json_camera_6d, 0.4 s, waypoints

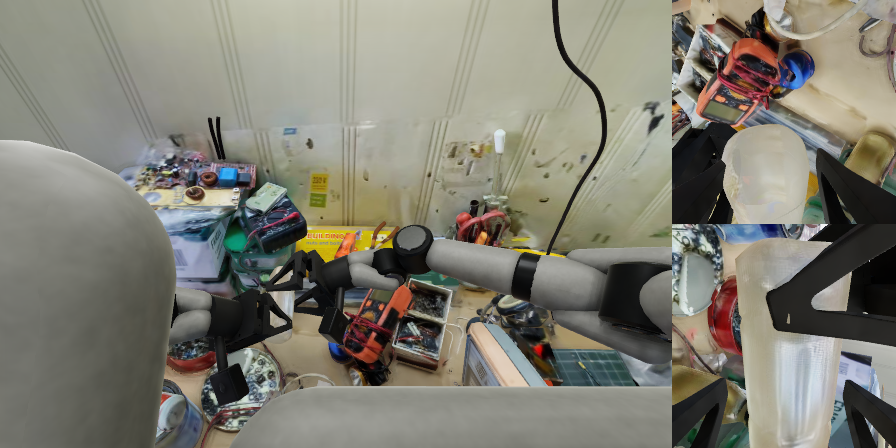R -93 128 588, -90 38 23, -43 -63 -65, 73. L -100 173 550, 61 36 71, -78 44 44, 49. Base. Camera 720, -1 -70 -72
{"right": {"position": [-0.093, 0.128, 0.588], "rotation": [0.100, 0.681, -0.725, -0.428, -0.628, -0.650], "gripper": 0.073}, "left": {"position": [-0.100, 0.173, 0.550], "rotation": [0.154, 0.822, -0.549, -0.781, 0.441, 0.442], "gripper": 0.049}, "base": [0.000, 0.000, 0.000]}

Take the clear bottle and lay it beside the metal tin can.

{"right": {"position": [-0.033, 0.110, 0.576], "rotation": [0.097, 0.674, -0.732, -0.431, -0.634, -0.642], "gripper": 0.073}, "left": {"position": [-0.120, 0.202, 0.522], "rotation": [0.157, 0.821, -0.548, -0.785, 0.441, 0.435], "gripper": 0.006}, "base": [0.000, 0.000, 0.000]}
